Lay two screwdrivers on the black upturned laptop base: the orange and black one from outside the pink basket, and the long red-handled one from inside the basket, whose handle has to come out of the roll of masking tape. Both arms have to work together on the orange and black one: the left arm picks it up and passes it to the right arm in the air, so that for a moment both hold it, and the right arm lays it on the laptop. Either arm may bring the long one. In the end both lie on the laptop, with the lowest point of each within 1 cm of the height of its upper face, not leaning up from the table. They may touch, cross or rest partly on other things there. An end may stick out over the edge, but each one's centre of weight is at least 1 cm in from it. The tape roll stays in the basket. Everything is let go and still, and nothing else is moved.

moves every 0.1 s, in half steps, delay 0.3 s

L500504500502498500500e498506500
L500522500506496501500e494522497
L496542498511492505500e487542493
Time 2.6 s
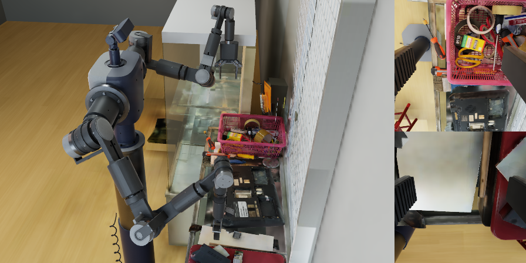C535 R517807516498600501485501401075e460773499 L539745717501600497600498492074e507726689

L492560497515486506500e479560490
L489574495521484506500e469576489
L483586492523484506500e460588488
L476596486525482505500e448596488
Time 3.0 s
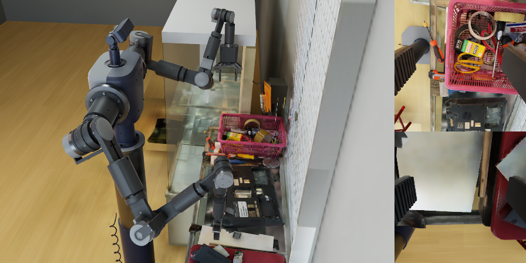C535 R517807516498600501485501401075e460773499 L539748717501600501600499497074e506730689

L470602483525482503500e438600489
L463604478525486503500e430600489
L457606473524488501500e421596491
L450604469522490500500e415590491
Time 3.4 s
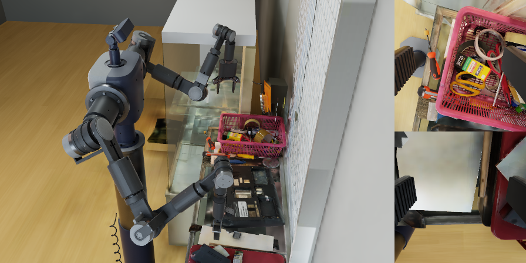C535 R517807516498600501485501401075e460773499 L535766715497598519599500516074e496750687

L444600466518492500500e413582493
L444592464514494498500e413570495
L444584464512494499500e417558495
L446572464510496499500e425548496
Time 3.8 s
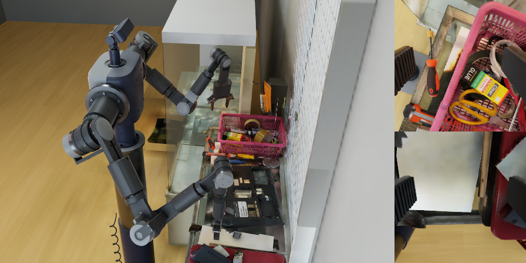C535 R517807516498600501485501401075e460773499 L527787710495594535596495527074e481768685

L452558469506500499500e435536497
L463544476504500500500e451526497
L476528484e470514499
L489512493e488504497
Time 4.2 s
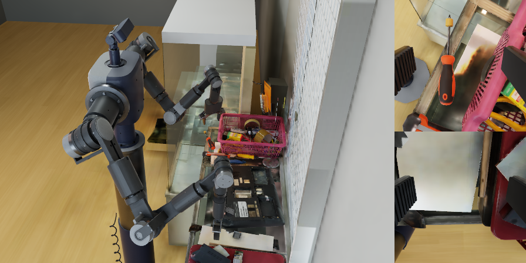C535 R517807516498600501485501401075e460773499 L516802703496591542594489532074e466780685

L498504498
hold
L500504498
L500504498
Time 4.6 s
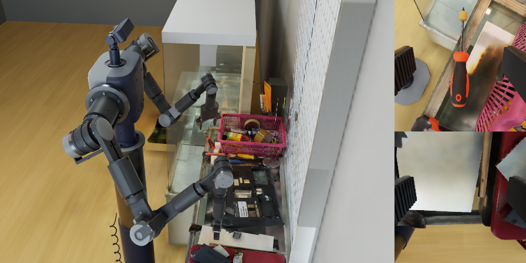C535 R517807516498600501485501401075e460773499 L512807700496590543594488532074e460783685

L500504498
hold
L500500498500500500460
L500500498500500500460
L500500500500500500460
L500500500500500500473
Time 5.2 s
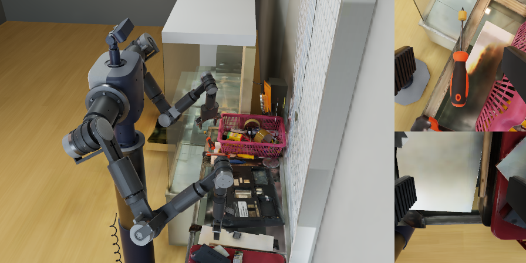C535 R517807516498600501485501401075e460773499 L513807700497590543594488532074e460783684

L500500500500500500492
hold
hold
hold
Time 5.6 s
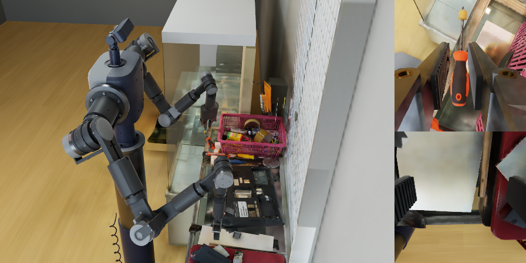C535 R517807516498600501485501401075e460773499 L513807700497590543594488532017e459783685

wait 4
L501528512500502502500e485512510
L502576534500508500500e457534529
L494586539500506500500e447538534
L488546523e472520519
L493512507
hold
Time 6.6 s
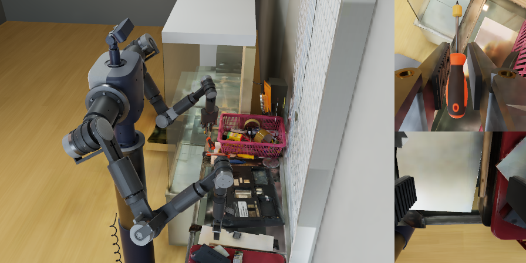C535 R517807516498600501485501401075e460773499 L514816703499590543595488528016e455787687

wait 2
L500506504
L501512508
L499514508e512514539
L497514508e520518550
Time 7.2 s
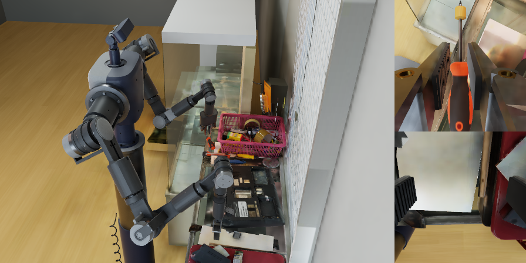C535 R517807516498600501485501401075e460773499 L513820706498590543595488528016e452789690

L502510514
L501508512
L501508506e513508531
L500508504e516508536
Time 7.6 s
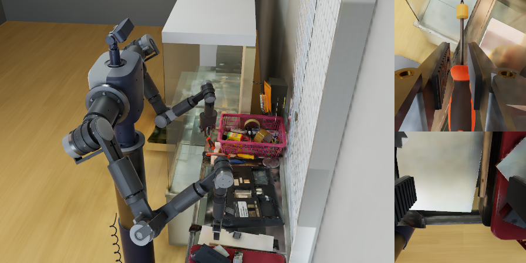C535 R517807516498600501485501401075e460773499 L512823706498590543595489528016e453791695

L503506512
L501506508
L500506504
L500506504e513504527
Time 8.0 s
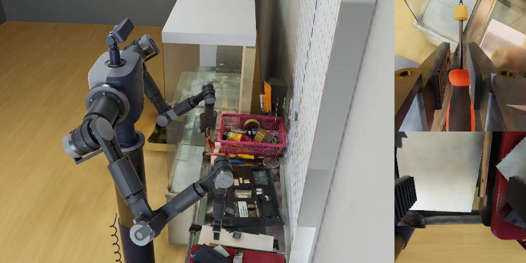C535 R517807516498600501485501401075e460773499 L513824708498590543595488528016e455793701

L500504502e517504530
L503502508
L500504504
L500504502
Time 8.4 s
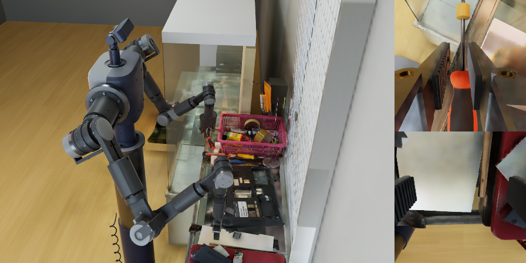C535 R517807516498600501485501401075e460773499 L512826708498590543595489528016e456794704

L500504502e508502517
L498504502e510502519
L501504508
L500504504
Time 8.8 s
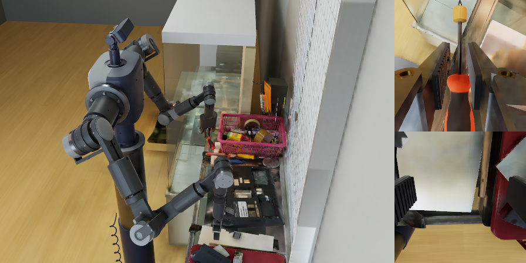C535 R517807516498600501485501401075e460773499 L512827709498590543595488528016e456794706

L500504502
L500504502
L500504502e507502513
L498504502e508502515
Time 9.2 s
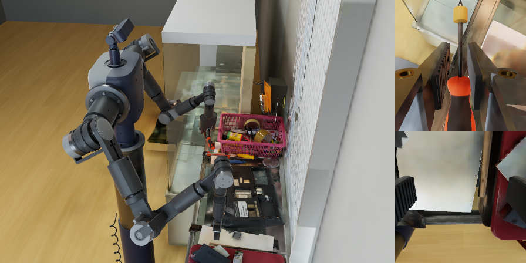C535 R517807516498600501485501401075e460773499 L513827710498590543595488528016e457794708

L501502506
hold
hold
hold
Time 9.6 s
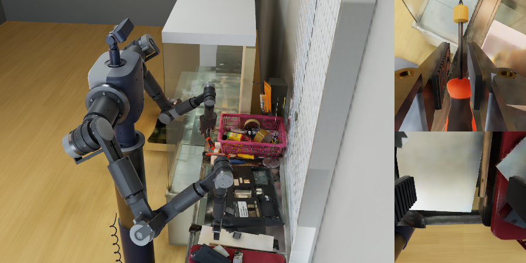C535 R517807516498600501485501401075e460773499 L512828710498590543595488528016e458795710

L500500500500500502484
L500500500500500502484
L502500500500500500494
hold
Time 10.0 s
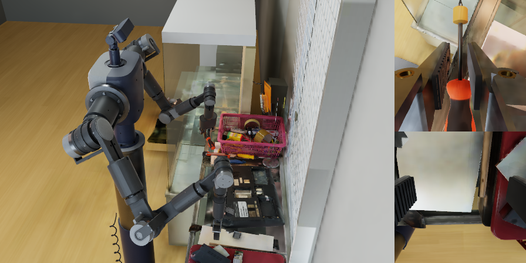C535 R517807516498600501485501401075e460773499 L512828710498590543595488528016e458795710

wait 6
L499488494
L499478490
L501484492
L501484492
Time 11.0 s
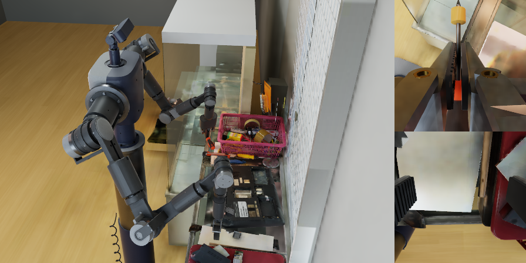C535 R517807516498600501485501401075e460773499 L512828710497590543595489528005e458795710

L501478488
L503474488
L501478490
L501480490
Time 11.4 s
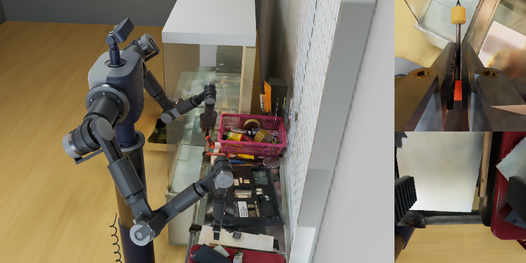C535 R517807516498600501485501401075e460773499 L512824708497590543595489528005e460793709

L501478488
L501486492
L502496498
hold
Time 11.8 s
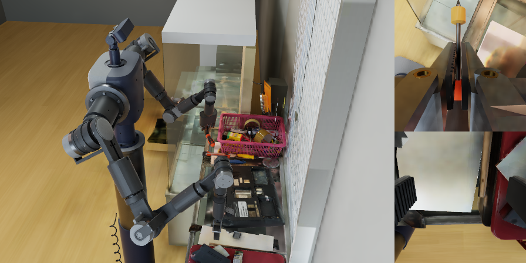C535 R517807516498600501485501401075e460773499 L512820706497590543595489528005e463792707

hold
L506490465496506496496e507494487
L517466377485522490496e523474455
L516432295474538485496e538452421
L497408265474546483496e542436405
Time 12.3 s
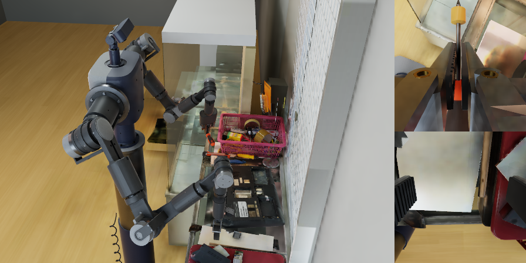C535 R517807516498600501485501401075e460773499 L512819705497590543595489528005e464791707

L478410293478542484496e533436412
L476436368487530489496e520456442
L488472449495512494497e507480475
L499494490
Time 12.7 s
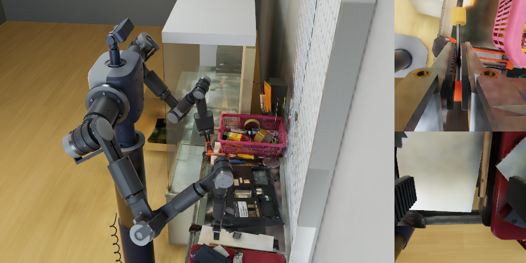C535 R517807516498600501485501401075e460773499 L512805664517595525598482504005e471782692

hold
hold
hold
R503502508502498502500e503500506
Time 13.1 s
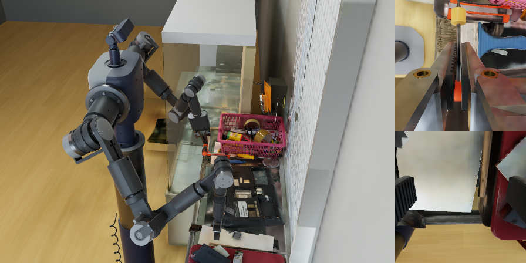C535 R517807516498600501485501401075e460773499 L510799652522596519598479495005e473777686

R513504527510494503500e512502521
R524506556521486506500e524502540
R532508587531480509500e535500561
R535506617539474508500e543496578
R534500643545468509500e546492592
R528494666551464511500e549482603
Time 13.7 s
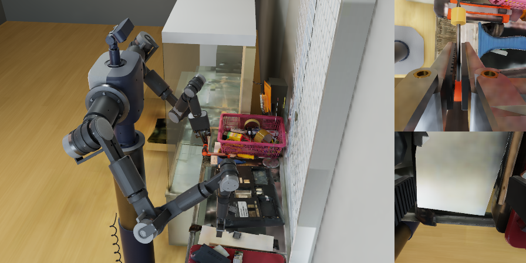C535 R520808524494599511493511401075e463773505 L510799652522596519598479496005e473777686

R518482687555460508500e548476611
R505470699559456506500e543470614
R492460704559454506500e539462614
R476450702557456506500e532458611
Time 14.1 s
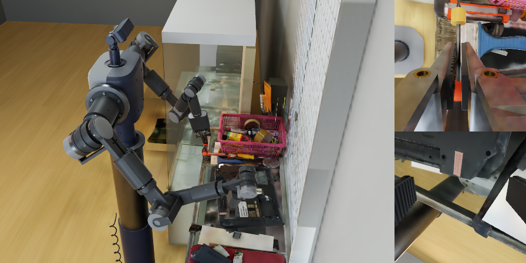C535 R526808554481589541516544412075e473771524 L510799652522596519598479496005e473777686

R462440687553458502500e523456602
R456440666546462501500e516458589
R457444637540468502500e510462573
R463454601530476503500e506470554
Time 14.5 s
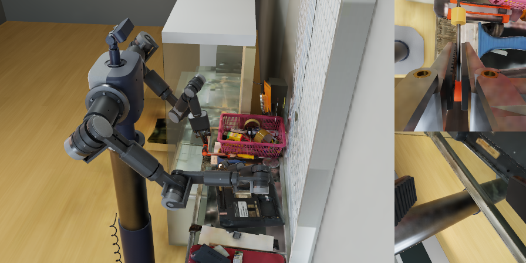C535 R524800595460565565538576447075e480763546 L510799652522596519598479496005e473777686

R474470557516488502500e501484532
R490488521506496499500e499496512
R498498504
hold
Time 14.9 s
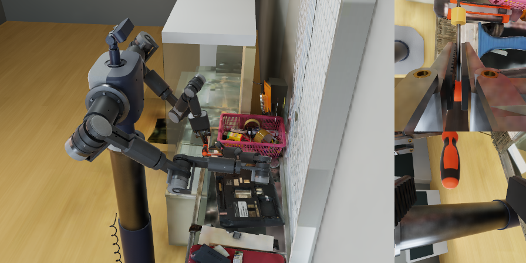C535 R516790620445547569545586477075e482756560 L510799652522596520598479496005e473777686

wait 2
R486516522e485520508
R455540565500502500500e454556521
R440542573502500502500e444564524
R460526537e469534511
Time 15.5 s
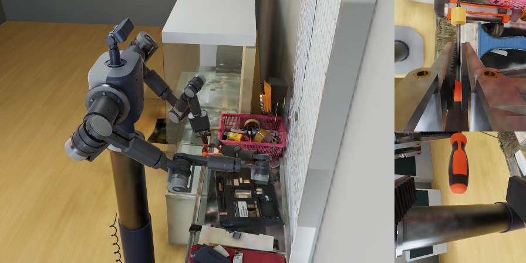C535 R515790622445546570546586479075e481757562 L510799652522596520598479496005e473777686

R489508507
hold
hold
hold
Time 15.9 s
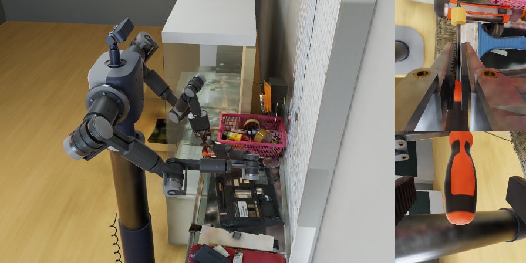C535 R507796633444544570545587481075e474765564 L510799652522596520598479496005e473777686

hold
R500500500500502500460
R500500500500500500460
R500500500500500500460
R500500500500500500460
R500500500500500500473
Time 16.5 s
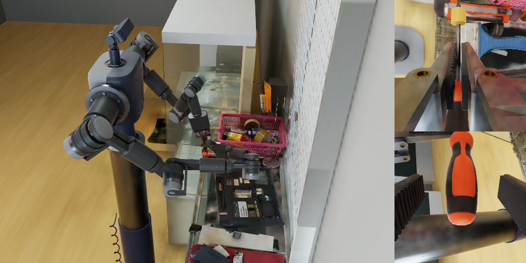C535 R507796633445545571545587480054e474765564 L510799652522596520598479496005e473777686

R500500500500500500474
R500500500500500500474
hold
hold
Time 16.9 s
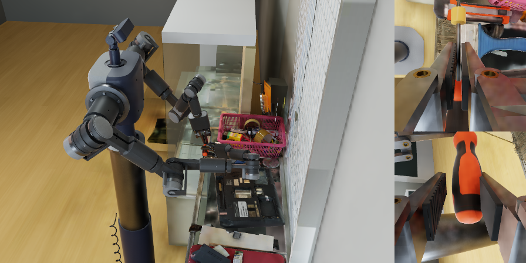C535 R507795633445544571545587481027e474765565 L510799652522596520598479496005e473777686

hold
hold
L500500500500500500522
L500500500500500500522
L500500500500500500519
L500500500500500500505
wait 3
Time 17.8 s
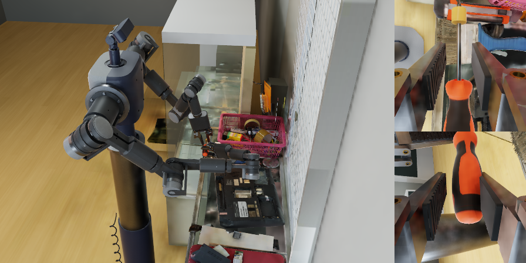C535 R507795633445544571545587481027e474765565 L510799652522596520598479496024e473777686

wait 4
L496488498
L493476495
L495472492
L498482496e524484501
L498482496e527482505
L500474498
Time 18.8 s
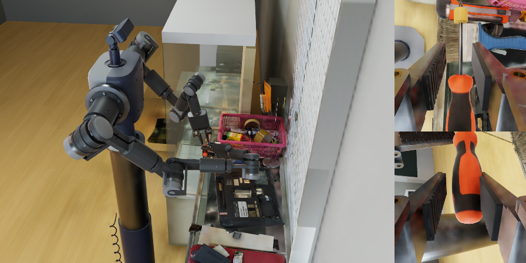C535 R507795633445544571545587481027e474765565 L509796652522596520598479496025e474775685

L499474494
L500486496
hold
hold
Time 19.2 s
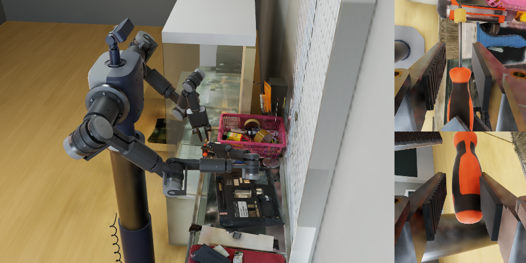C535 R507795633445544571545587481027e474765565 L508791651522596520598478496025e478772684

hold
R504504496500500496490e500504496
R514512482503500490490e500506482
R528520463506500481490e504510463
R540530441507498475490e506512445
